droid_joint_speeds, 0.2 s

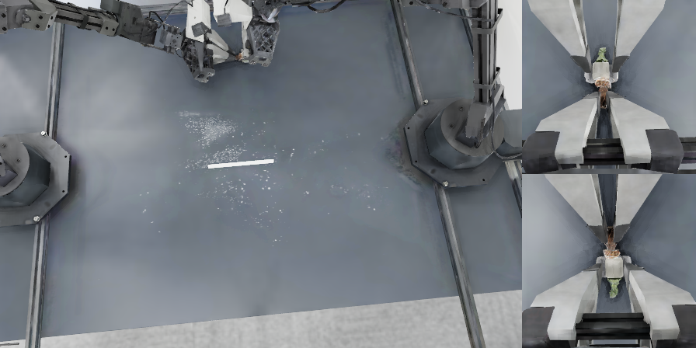R joints -40 31 5 22 37 -52, 275 -39 27, 0 39 -92, 100 0 0, 21. L joints 43 35 18 75 -34 -42, 273 8 17, 1 -83 -56, -100 -1 -1, 5. Camera -277 -25 828, 29 -2 -96, -9 -100 -1

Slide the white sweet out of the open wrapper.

[0.00, 0.01, 0.01, 0.01, -0.01, -0.01, 0.59, 0.00, 0.00, 0.00, 0.00, 0.00, 0.00, 1.00]
